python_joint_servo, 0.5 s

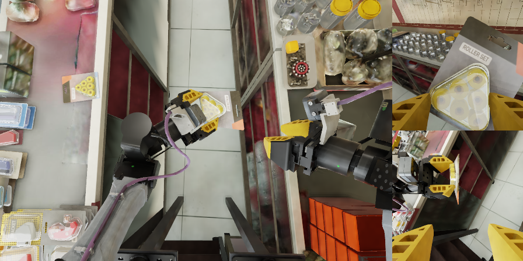R joints -15 93 86 -67 -50 -28, 355 -147 248, 37 70 -62, 46 -71 -53, 57. L joints -9 103 48 38 46 18, 427 -5 165, 55 -81 -21, -83 -54 -9, 61. Camera 306 -2 697, 13 4 -99, 1 -100 -4
right.servo_j([-0.270, 1.629, 1.499, -1.172, -0.877, -0.496])
right.gripper.move(0.057)
left.servo_j([-0.151, 1.801, 0.840, 0.656, 0.798, 0.315])
left.gripper.move(0.061)

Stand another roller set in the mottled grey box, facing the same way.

right.servo_j([-0.187, 1.589, 1.399, -0.994, -0.910, -0.401])
right.gripper.move(0.058)
left.servo_j([-0.179, 1.852, 0.912, 0.772, 0.860, 0.411])
left.gripper.move(0.049)
